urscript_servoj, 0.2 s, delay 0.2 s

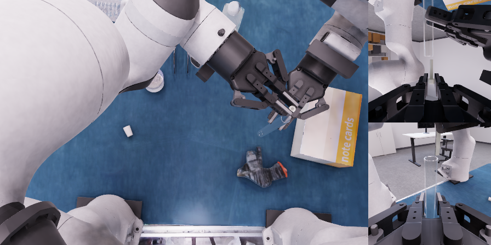R joints 12 10 -15 -134 30 77 150, 265 -137 203, -79 50 -35, 53 85 0, 18. L joints -20 -3 -1 -141 -72 89 -85, 268 -113 312, -56 -80 -20, 82 -58 1, 12. Camera 120 59 846, 19 1 -98, 7 -100 0
servoj([0.2177, 0.1782, -0.2693, -2.3374, 0.5154, 1.3492, 2.6228]) # right
rq_move(202) # right
servoj([-0.3540, -0.0600, -0.0189, -2.4672, -1.2543, 1.5609, -1.4848]) # left
rq_move(220) # left

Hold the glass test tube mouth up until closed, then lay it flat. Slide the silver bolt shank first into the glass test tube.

rq_move(255) # right
servoj([-0.3585, -0.0648, -0.0177, -2.4649, -1.2567, 1.5445, -1.4947]) # left
rq_move(255) # left
